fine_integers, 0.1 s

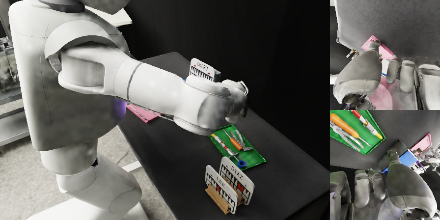R 506 -216 128, 1 18 -98, -100 2 0, 77, tips -62 -49 201, -60 -140 200, -30 -74 98, -9 -79 96, 11 -86 85. L 286 247 13, 5 -42 -91, 99 16 -2, 62, tips -59 58 199, -57 134 200, -25 80 101, -5 81 94, 14 86 83. Camera -126 -782 819, 40 66 -63, 86 -52 0
50631,-21575,12845,-21062,21430,1851,7749,-6191,-4857,20068,-5969,-14034,19968,-2997,-7401,9809,-893,-7938,9579,1097,-8623,8458,28608,24749,1322,18044,21345,-4194,6242,-5919,5774,19917,-5714,13351,20009,-2513,7979,10100,-459,8138,9367,1361,8611,8316

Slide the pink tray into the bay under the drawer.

50607,-21549,12839,-21058,21448,1852,7987,-6187,-4882,20070,-5947,-13987,19973,-2997,-7402,9808,-900,-7949,9568,1097,-8623,8458,28657,24401,1329,18049,21366,-4203,6487,-5897,5842,19916,-5708,13337,20009,-2514,7980,10099,-460,8138,9366,1360,8612,8315
